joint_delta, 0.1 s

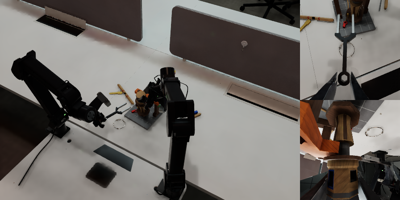R joints 34 95 72 -35 -39 124, 271 11 149, -4 75 -66, -98 -15 -11, 43. L joints -94 60 42 -57 -40 -66, 99 109 118, 60 -23 -77, -36 -93 -1, 22. Camera -491 -472 1125, 58 33 -74, 50 -86 0

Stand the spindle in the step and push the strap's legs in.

R487524528469477490457 L500500500500500500478
